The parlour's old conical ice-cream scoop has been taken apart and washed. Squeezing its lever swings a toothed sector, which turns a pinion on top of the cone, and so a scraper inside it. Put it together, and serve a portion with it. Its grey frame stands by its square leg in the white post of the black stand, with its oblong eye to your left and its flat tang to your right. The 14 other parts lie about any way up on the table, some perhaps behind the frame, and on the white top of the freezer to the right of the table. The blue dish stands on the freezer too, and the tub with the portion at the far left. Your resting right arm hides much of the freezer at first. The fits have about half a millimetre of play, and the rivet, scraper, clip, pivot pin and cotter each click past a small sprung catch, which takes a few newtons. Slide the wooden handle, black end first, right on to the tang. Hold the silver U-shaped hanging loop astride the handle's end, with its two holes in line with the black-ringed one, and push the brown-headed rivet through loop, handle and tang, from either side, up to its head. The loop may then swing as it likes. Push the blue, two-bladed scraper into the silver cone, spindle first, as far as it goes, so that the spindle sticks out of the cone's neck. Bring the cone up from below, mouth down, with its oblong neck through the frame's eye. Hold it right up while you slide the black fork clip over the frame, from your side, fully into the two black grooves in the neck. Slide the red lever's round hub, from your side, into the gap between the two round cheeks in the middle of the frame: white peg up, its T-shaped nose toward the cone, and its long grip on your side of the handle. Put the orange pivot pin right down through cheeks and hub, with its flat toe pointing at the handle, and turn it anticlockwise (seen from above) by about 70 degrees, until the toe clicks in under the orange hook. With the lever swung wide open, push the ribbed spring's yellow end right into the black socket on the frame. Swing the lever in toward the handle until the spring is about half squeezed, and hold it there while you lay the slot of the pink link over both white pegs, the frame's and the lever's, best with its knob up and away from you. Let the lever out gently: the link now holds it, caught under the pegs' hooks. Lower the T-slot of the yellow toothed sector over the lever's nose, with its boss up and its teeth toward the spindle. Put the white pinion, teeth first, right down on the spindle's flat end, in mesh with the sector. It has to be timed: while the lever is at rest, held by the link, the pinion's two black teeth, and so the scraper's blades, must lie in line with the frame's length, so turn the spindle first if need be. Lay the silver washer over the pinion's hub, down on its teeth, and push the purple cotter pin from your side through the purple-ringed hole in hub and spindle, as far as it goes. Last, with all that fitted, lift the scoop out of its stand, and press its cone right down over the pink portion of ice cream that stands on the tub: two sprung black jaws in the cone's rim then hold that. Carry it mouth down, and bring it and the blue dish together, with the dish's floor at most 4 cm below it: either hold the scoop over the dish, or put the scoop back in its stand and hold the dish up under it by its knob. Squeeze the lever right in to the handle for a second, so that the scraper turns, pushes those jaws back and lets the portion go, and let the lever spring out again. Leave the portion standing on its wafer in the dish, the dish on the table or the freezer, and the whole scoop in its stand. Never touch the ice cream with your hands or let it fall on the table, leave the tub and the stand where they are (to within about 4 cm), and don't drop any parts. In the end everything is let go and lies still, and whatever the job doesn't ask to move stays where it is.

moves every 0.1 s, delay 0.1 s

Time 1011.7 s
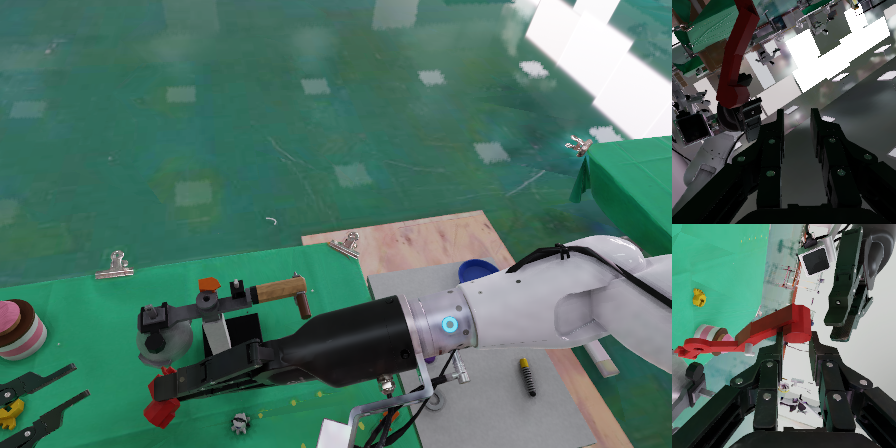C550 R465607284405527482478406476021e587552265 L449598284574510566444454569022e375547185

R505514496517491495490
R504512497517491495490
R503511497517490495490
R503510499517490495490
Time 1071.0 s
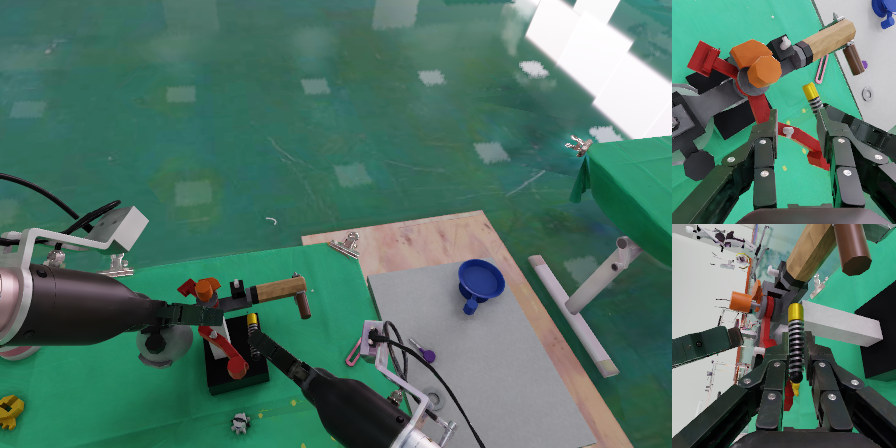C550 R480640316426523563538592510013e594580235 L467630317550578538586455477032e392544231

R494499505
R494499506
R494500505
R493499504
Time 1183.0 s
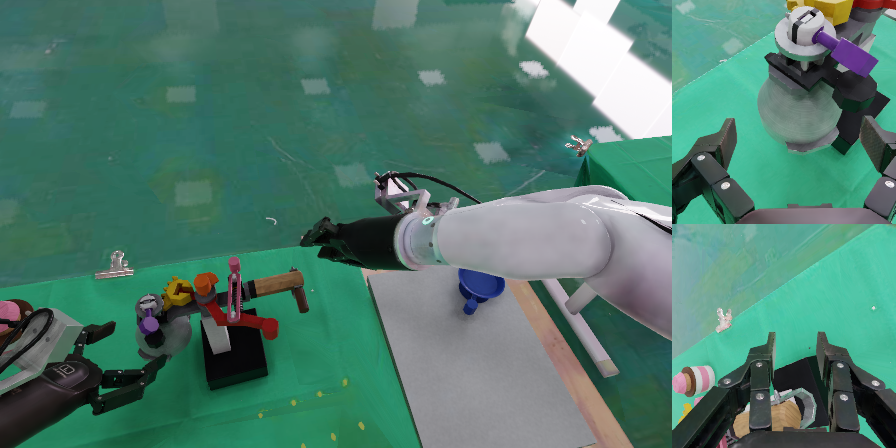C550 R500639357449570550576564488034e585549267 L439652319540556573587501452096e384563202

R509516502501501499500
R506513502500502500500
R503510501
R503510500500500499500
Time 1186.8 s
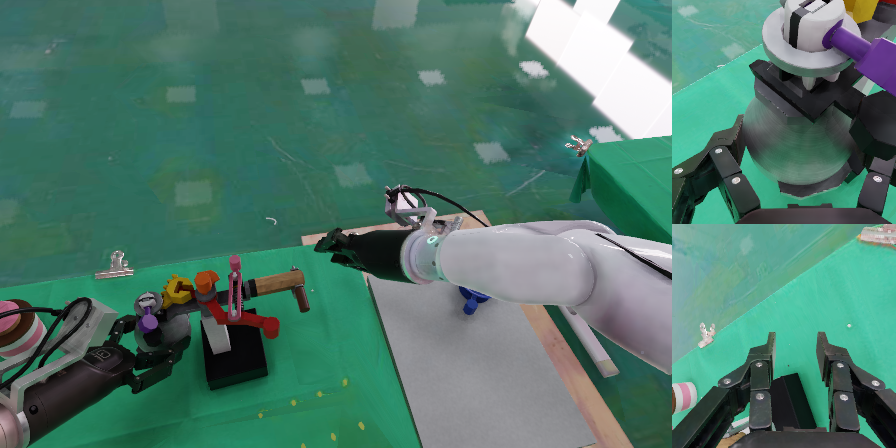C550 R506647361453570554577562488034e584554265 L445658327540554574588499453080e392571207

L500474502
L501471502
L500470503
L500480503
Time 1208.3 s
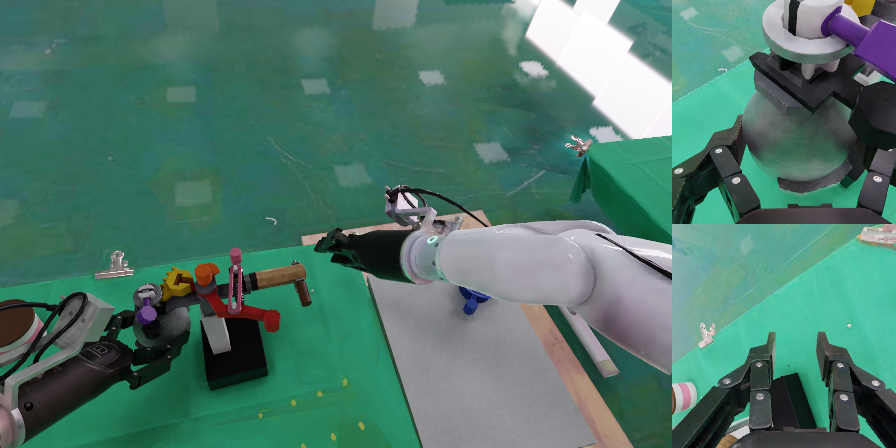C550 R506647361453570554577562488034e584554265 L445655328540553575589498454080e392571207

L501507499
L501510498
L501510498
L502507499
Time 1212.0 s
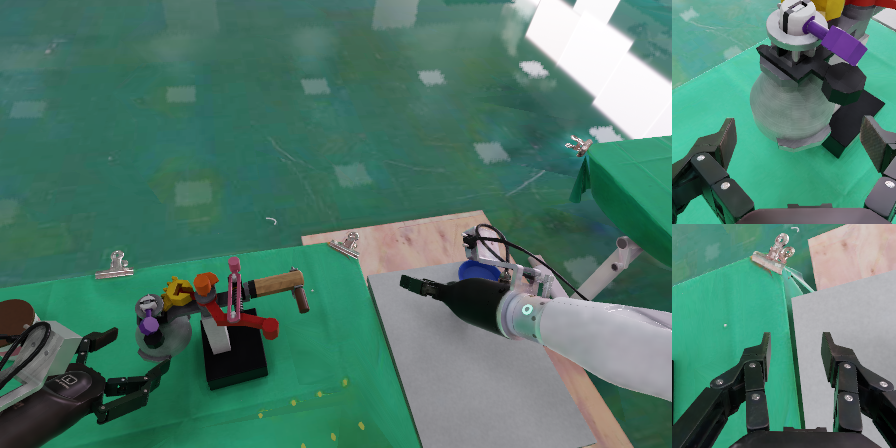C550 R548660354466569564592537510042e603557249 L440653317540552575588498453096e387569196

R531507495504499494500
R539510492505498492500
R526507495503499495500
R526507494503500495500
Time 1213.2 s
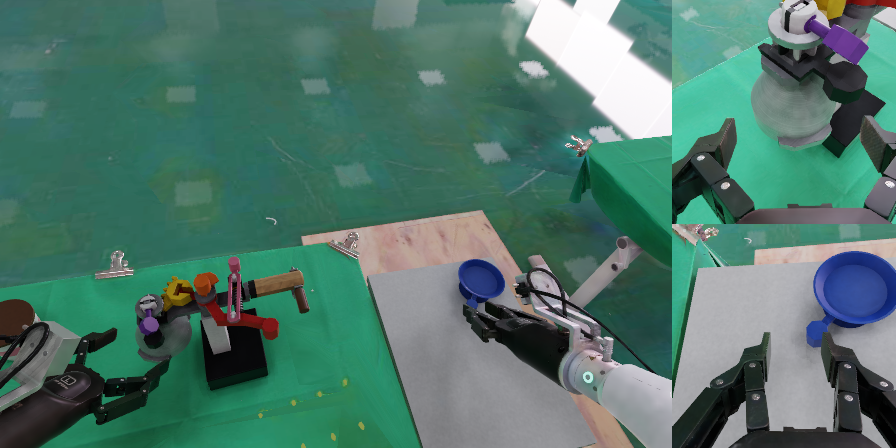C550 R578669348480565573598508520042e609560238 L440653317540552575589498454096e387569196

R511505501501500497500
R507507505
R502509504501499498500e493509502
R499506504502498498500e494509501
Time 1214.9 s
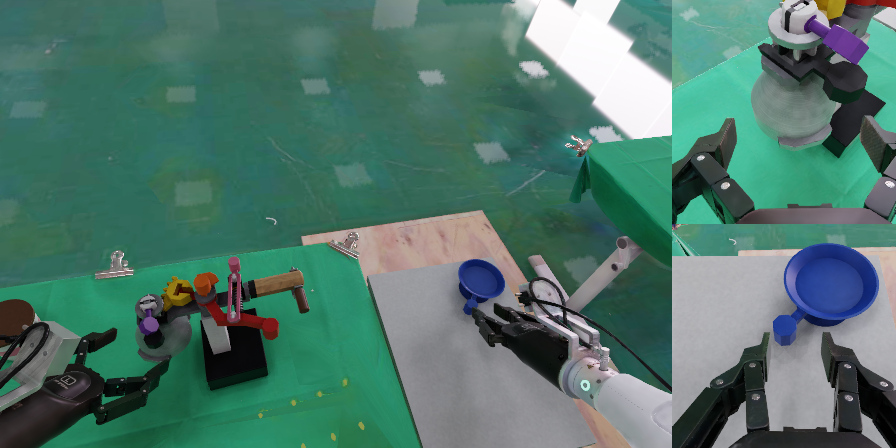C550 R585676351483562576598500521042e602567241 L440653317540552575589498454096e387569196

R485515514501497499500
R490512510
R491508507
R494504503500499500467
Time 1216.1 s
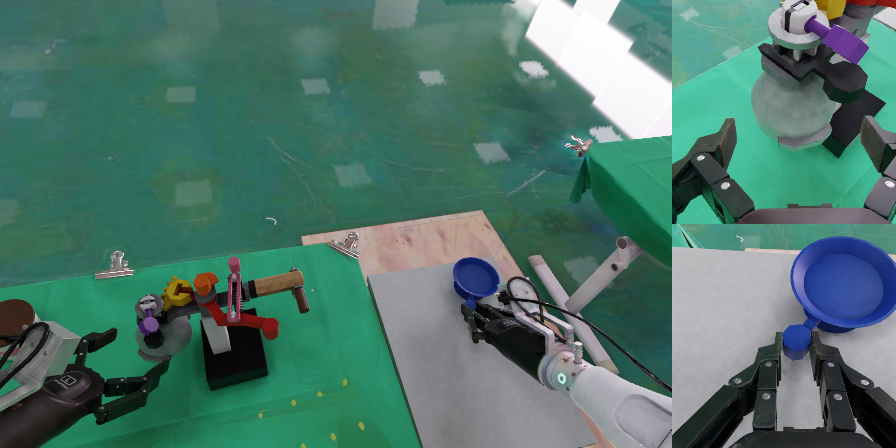C550 R581682356481562576597498526023e590574247 L440653317540552575589498454096e387569196

R510465505
R510475504
R509489504
R504498501
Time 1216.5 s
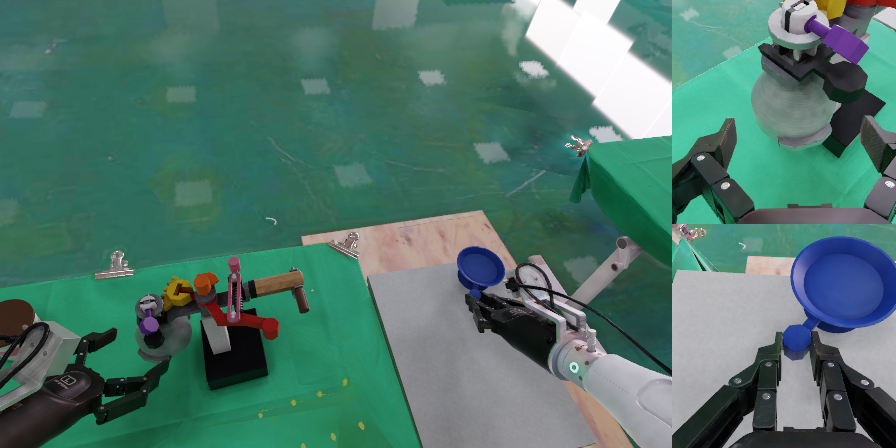C550 R580673356480562576597499526023e601565245 L440653317540552575589498454096e387569196

R501498501
R500498502
R502498502
R501498501
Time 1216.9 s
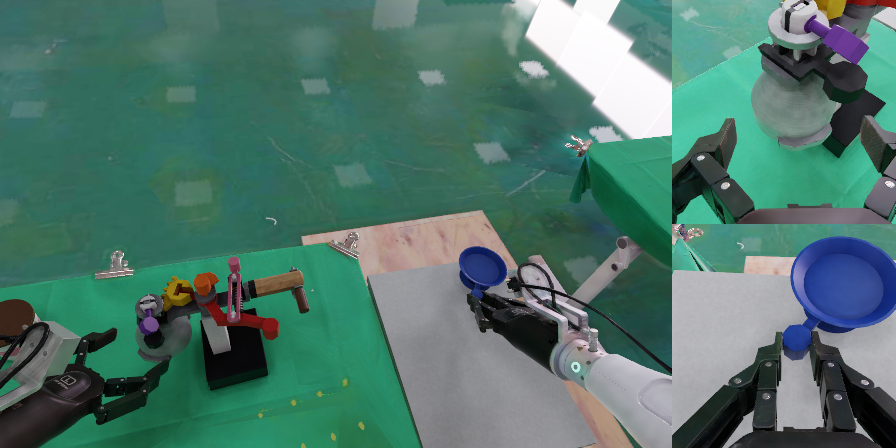C550 R581673356481562576597499525023e601565245 L440653317540552575589498454096e387569196

hold
hold
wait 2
R487499493500496500490 L490499490500498499500
R474499484500492501490 L480497481500496498500
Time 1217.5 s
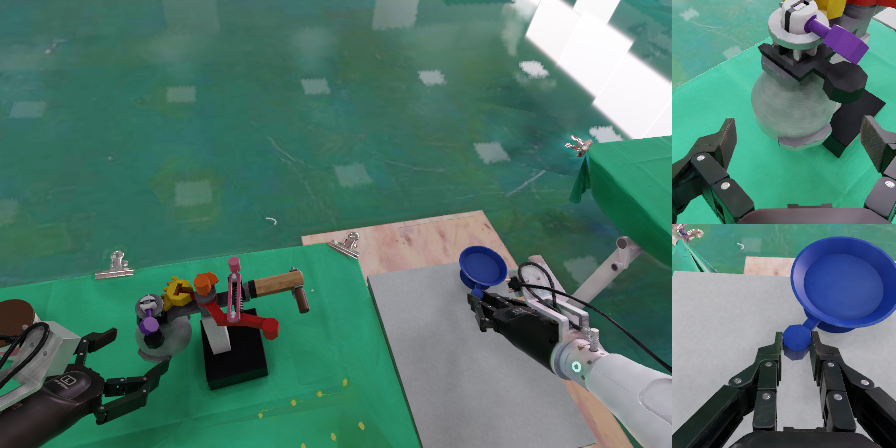C550 R580672356480562576597499526023e601564245 L439653317540552575589498454096e386569195

R468500479499490502490 L474498475499496497500
R481502485499493500490 L484497484500498498500
R481499486500493500490 L484497484500497498500
R474497484500492501490 L481495480500496497500
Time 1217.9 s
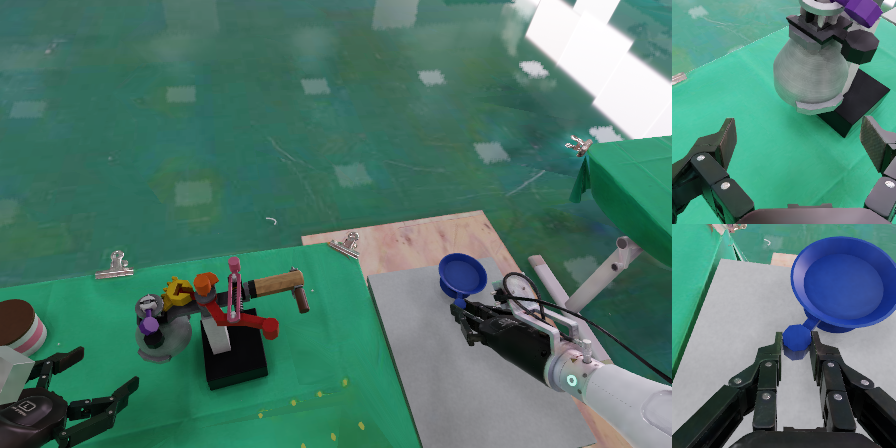C550 R570672350471562573593500536023e603563244 L431652309538551577591496458096e385568185

R468499479499490501490 L475496475499496498500
R480501485499493501490 L484497484
R480499487500493501490 L485497484500498498500
R474499483500491500490 L482495480500496497500e502499476
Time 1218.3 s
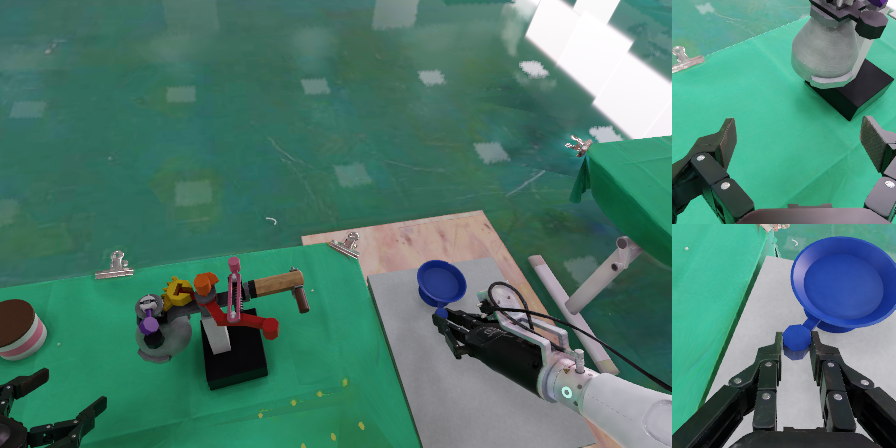C550 R560671343462562569589502546023e604561244 L423650301536551579592493462096e383565177

R465498479499490501490 L474497475499495498500
R479498486500493501490 L486497484
R480499487500493501490 L486496484500498498500
R474500482499492501490 L480495479500496497500
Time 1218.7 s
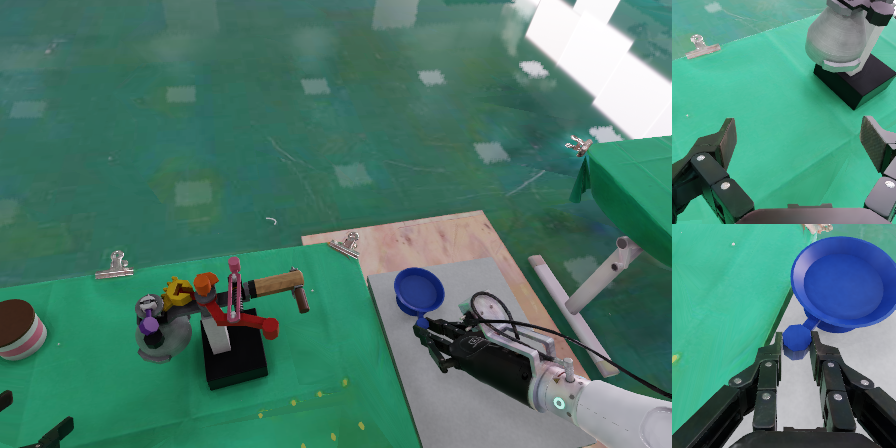C550 R550670337454561564583504556023e604560244 L416649294533550580594491467096e383564168

R465499478499490501490e501501499 L474497474498495498500
R477498486500493501490e501502498 L485497484499497498500
R481499486500493500490 L485495485500497498500e506501483
R475501482500492500490 L481494480500496498500e508500478
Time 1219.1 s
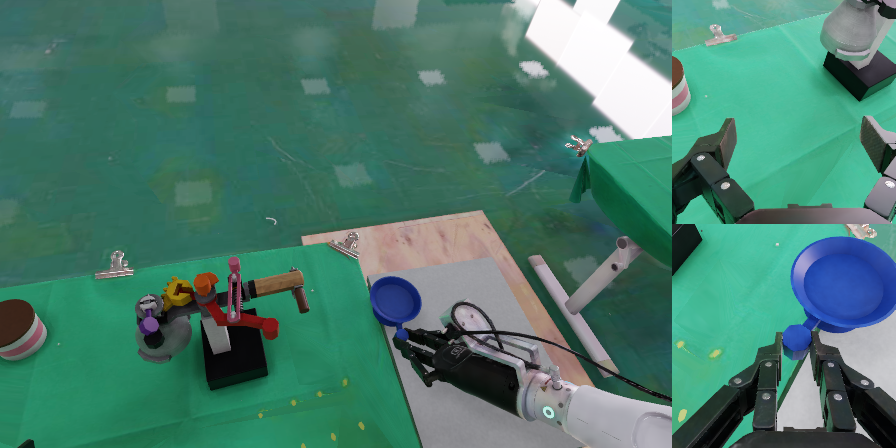C550 R540670331447561559577505564023e605560244 L408647287530550581595488472096e383560163

R466499478500490501490 L476498473499496499500
R476499485499493501490 L486498483
R475499485499493501490 L484497484499497499500
R471499483500491501490 L481494479499496498500
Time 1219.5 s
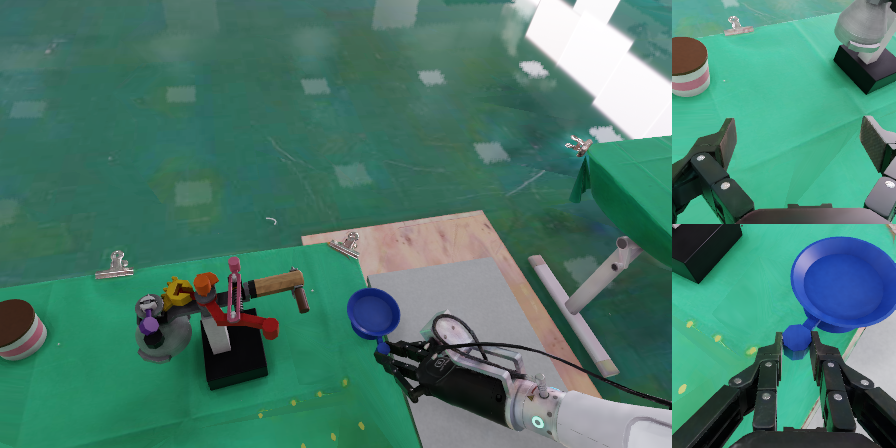C550 R531669324440561552569506572023e604560245 L400645278527550583596485477096e385559155

R463499478500490502490 L477495474499495498500e508496480
R475499485500493501490 L485496484500497499500e508502485
R475499485500493501490 L496501493
R471500482500491500490 L501501498
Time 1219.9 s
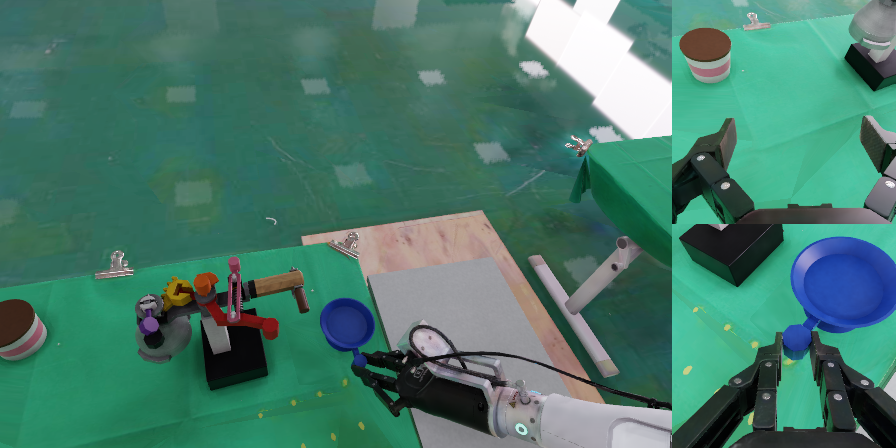C550 R521669318434560546561506579023e602560248 L393643271524550583597484482096e387557149

R463499478499490501490
R475499486499493501490
R476500485500493500490
R471500482500491500490e493504504
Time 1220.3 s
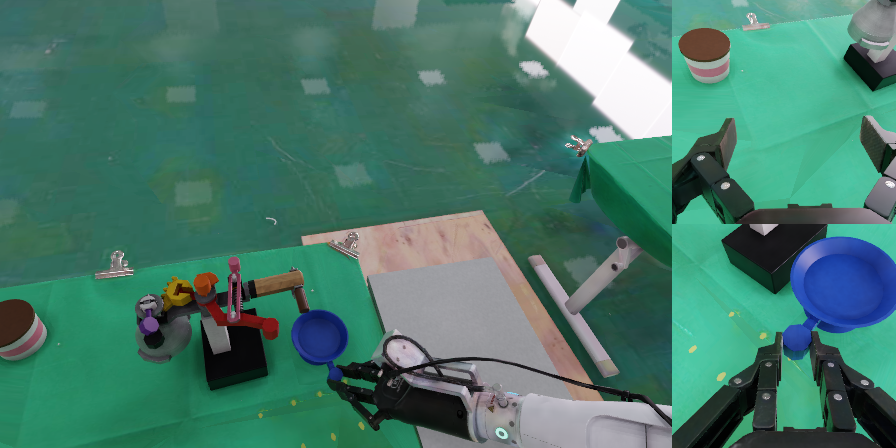C550 R510669312430560538552507585023e599560250 L393643271524550584597484482096e387557149

R464499477500490501490
R476499486501493500490
R477501484500493500490
R472500482500491500490
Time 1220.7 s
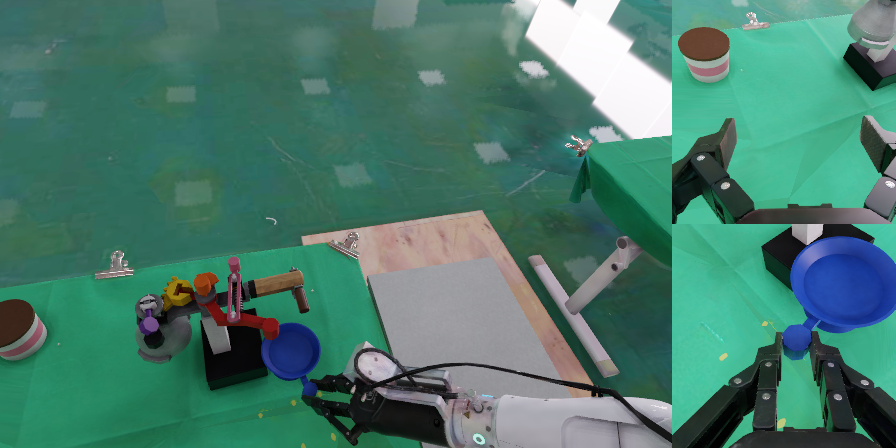C550 R500668306426560531543507590023e596561252 L393643271524550583597484482096e387557149

R464499477500490500490
R474499484500493500490
R476500484500493500490
R472502482500491500490
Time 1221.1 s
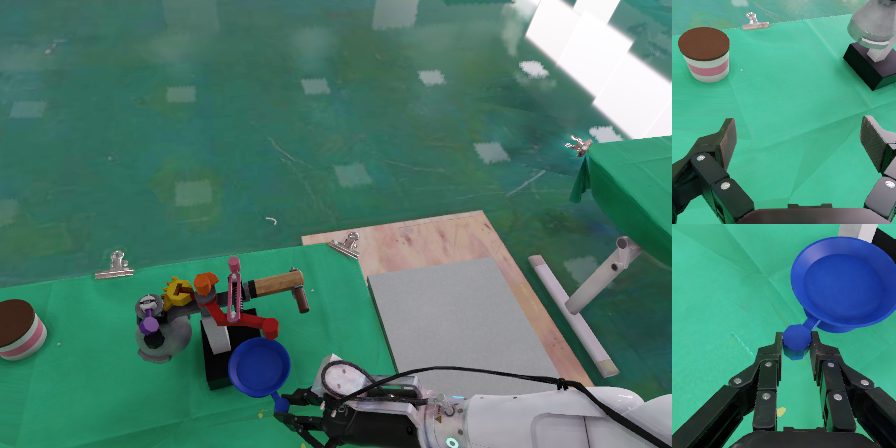C550 R490668299423560523533507594023e592561256 L393643271524550583597484482096e387557149

R464500478501489500490
R475499485501493500490
R475502485500493499490
R472505483500491498490
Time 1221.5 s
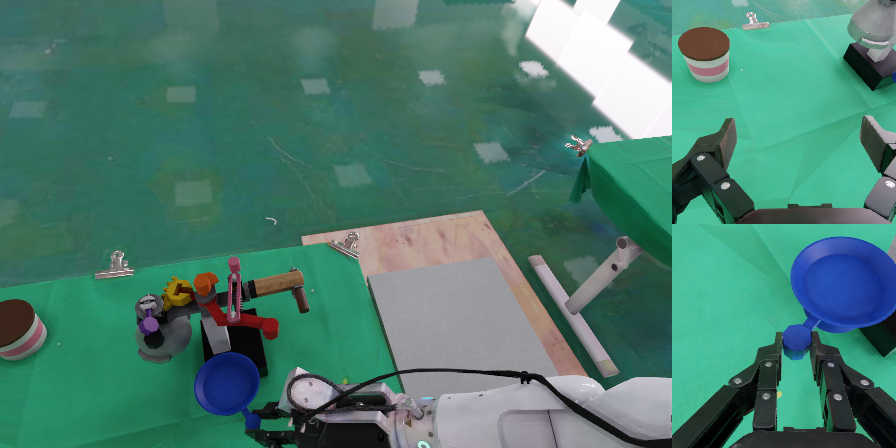C550 R480669293422560515523506597023e586562260 L393643271524550583597484482096e387557149

R463503479501489499490
R474502485501493500490
R475505485501493499490
R472508485501492498490
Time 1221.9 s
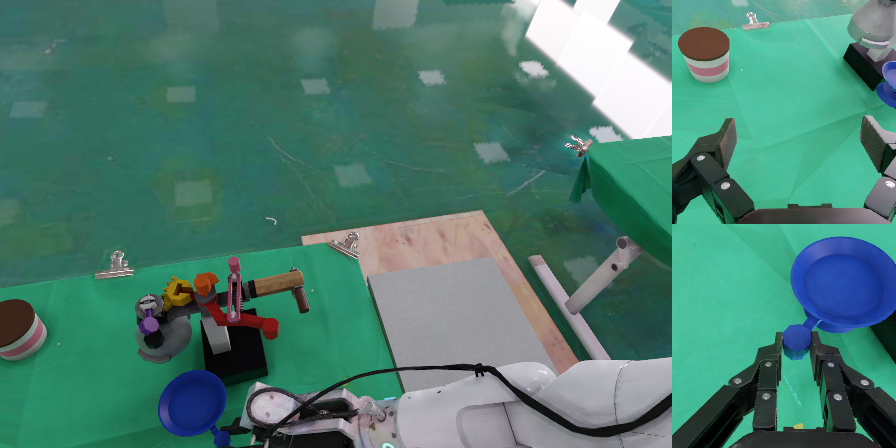C550 R470670288421561507513505599023e578562264 L393643271524550583597484482096e387557149

R464507480502490498490
R474504485501492499490
R476506485501493498490
R476508487502493497490
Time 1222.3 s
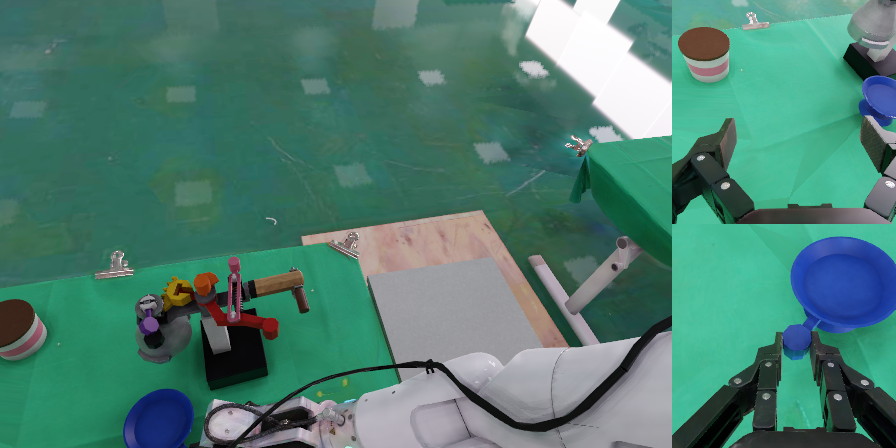C550 R459673283423564500503503600023e566563268 L393643271524550583597484482096e387557149

R472506483502492498490
R478506487501493498490
R484505490501495498490
R491507493501497500490e491509496
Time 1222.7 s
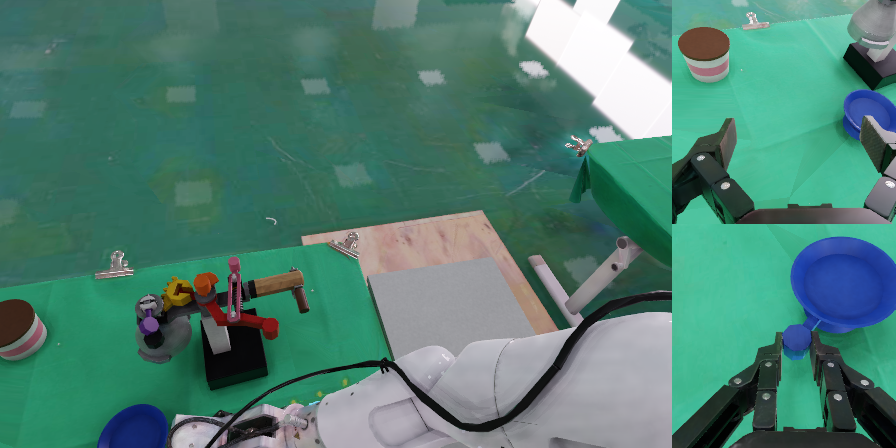C550 R451676279425566495495501600023e557563269 L393643271524550583597484482096e387557149

R496510495e497513493
R500511496
R498505495
R497504496
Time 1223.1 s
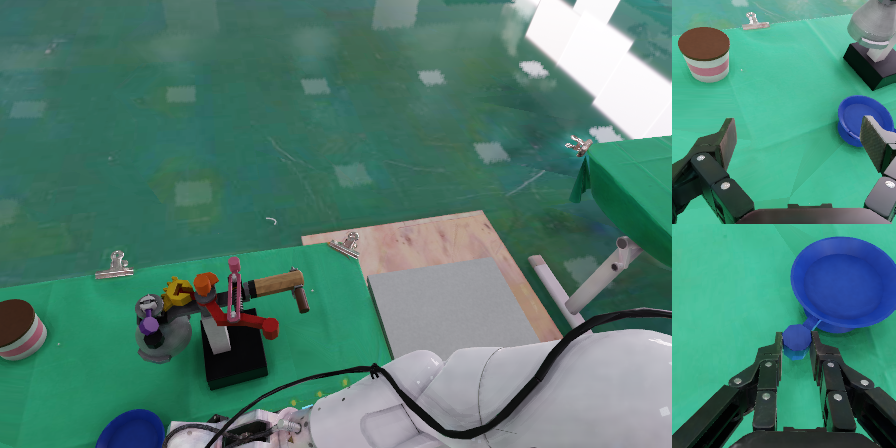C550 R450679278426567495493500600023e555566268 L393643271524550583597484482096e387557149

R497506496
R498508496
R497508495
R497505496
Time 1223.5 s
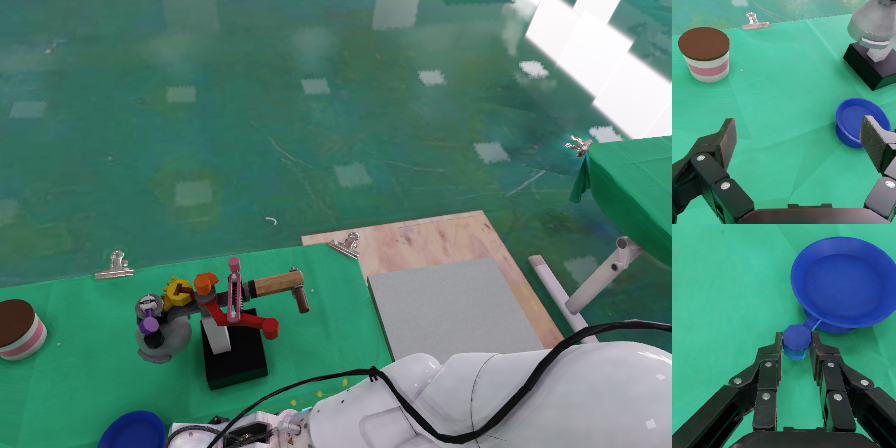C550 R450681278425566495493500600023e554568267 L393643271524550583597484482096e387557149

R498503495
R499502496
R499502496
R500502496
R500502496
R500501496
R500501497
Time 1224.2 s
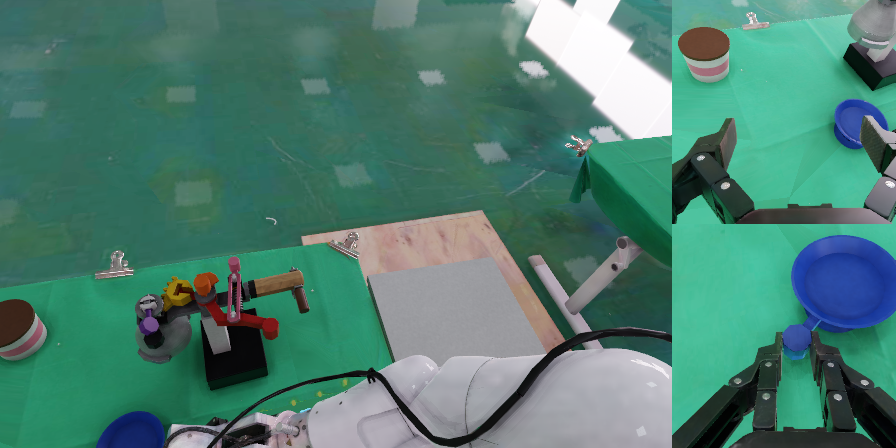C550 R449682278425566495493501600023e553569266 L393643271524550583597484482096e387557149

hold
hold
hold
R500500500500499499514 L501504500501504507500
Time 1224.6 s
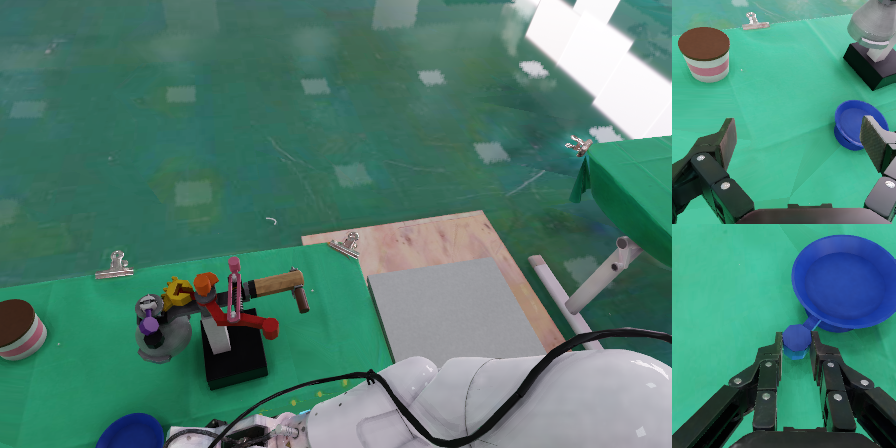C550 R449682278425566494493501600023e553570266 L393643271524550583597484482096e387557149

R500500500500499499512 L501508499502508514500
R510490502500500500510 L501509499502510517500
R521479504 L501509500502510517500
R528473512501501498500 L500508500502508515500
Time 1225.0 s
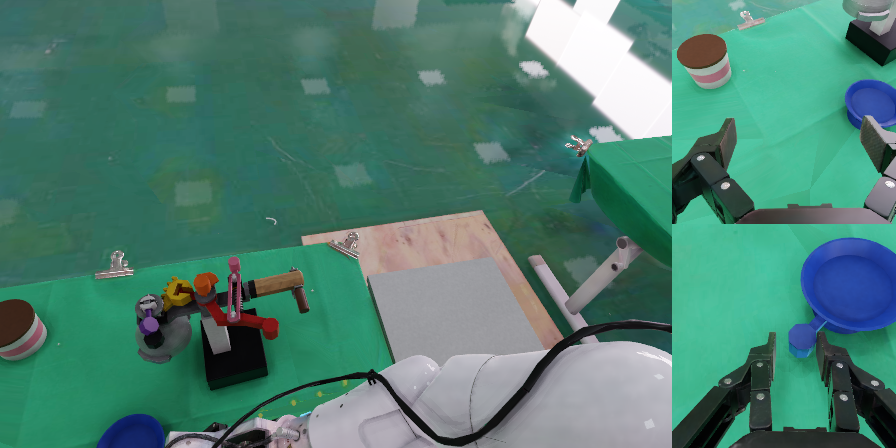C550 R451680275425566492491502600034e555567267 L393647270524552582596503471096e388559149

R527471517502500496500 L500507500502507512500
R523472516502499496500 L501506500502506511500
R520471515502499496540 L501506500501506511500
R518469515502499495540 L501507499501507511500
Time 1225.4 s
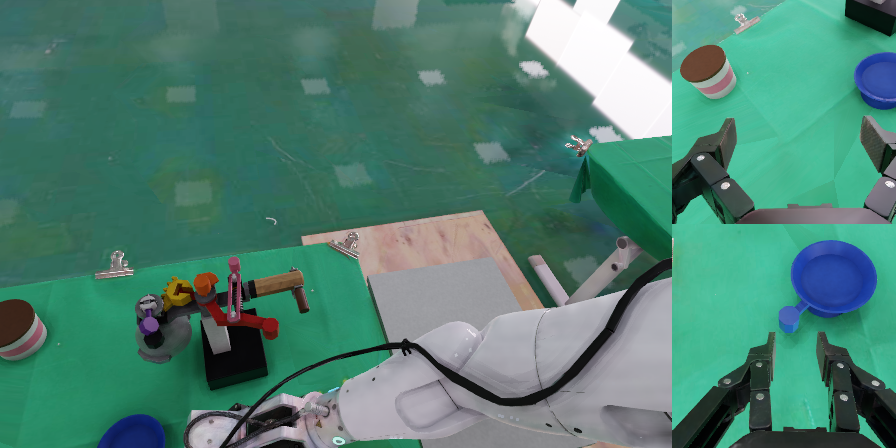C550 R460669279428569492490501600040e563553273 L393650270522554581590521461096e389560149

R516468517502499495540 L500507499501507511500e505507499
R515468519503499495532e503458507 L500507500502507511500
R515468518503500494521e501457505 L502506500502507512500
R514469519503499494510 L501507499502506511500
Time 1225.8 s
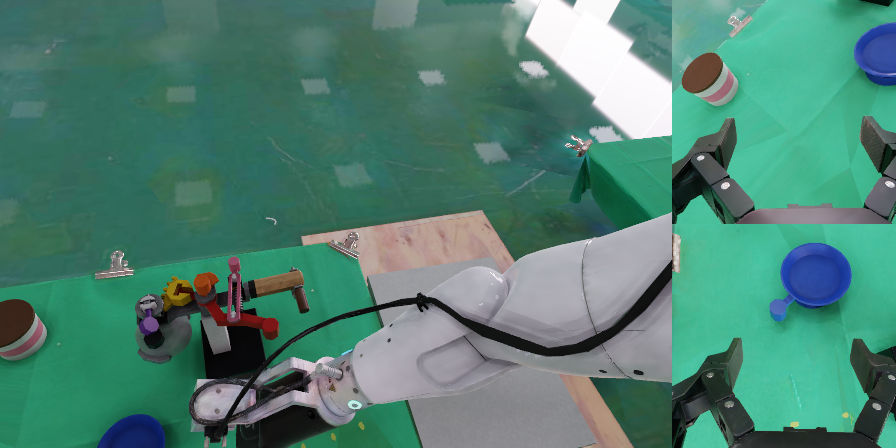C550 R466656283433574493489500599090e564536277 L393653269521556580581536453096e391563149

R513470522504500494500 L500507500502507511460
R511470522505500494500 L500508499501507511460
R510471523506500494500 L501506500501507511460
R511475527506501493500 L501507500501507511475
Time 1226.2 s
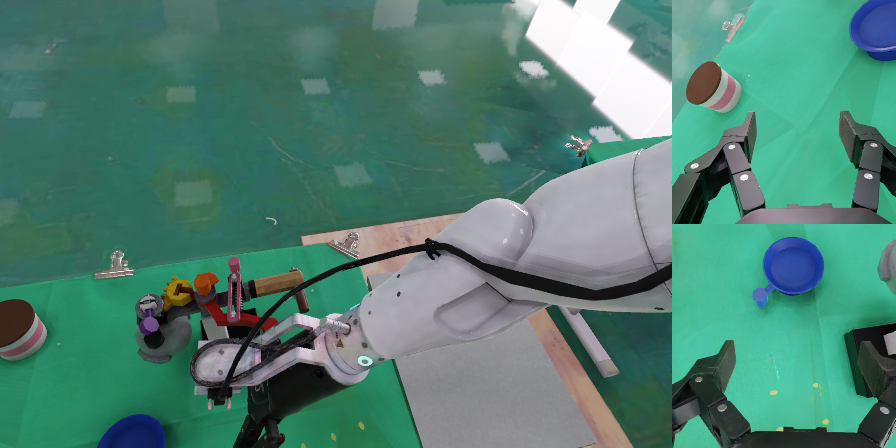C550 R471645291440580497489496599096e561519277 L393655269520558579569549447061e392565148

R513478529506501493500 L501507499501507512487
R513479529506501493500 L501506500502506511495
R513485533506501493500 L502508499502507511500
R512490535506501493500 L500508499501507511500
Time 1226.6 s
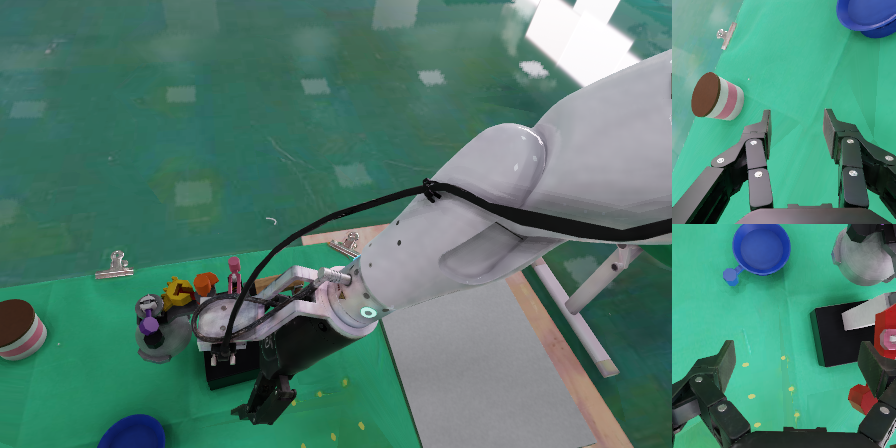C550 R476637302448585504490489599096e556507276 L394658269518559578554561441043e393566148

R512494534505502494500e490494498 L499507500501506511500
R510499534505502493500e487499500 L500506501502507511500
R508504536506501492500 L501507500501507511500
R506507532506501492500 L500506500501506511500
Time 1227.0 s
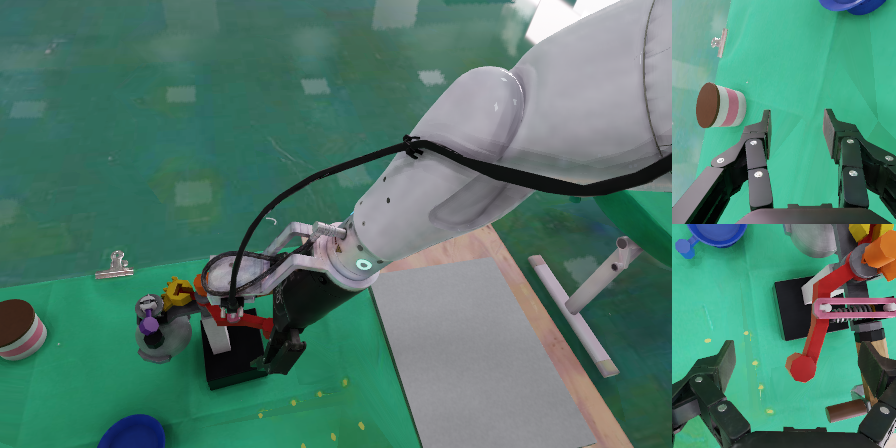C550 R481635317456589512491482598096e550504275 L394661268517561578537569438043e395568148

R504516521503501495500 L501508500502509514500
R501522512 L502511498501510515500
R501517503e504518505 L500511499501510516500
R500505500e507508502 L501510500502511517500
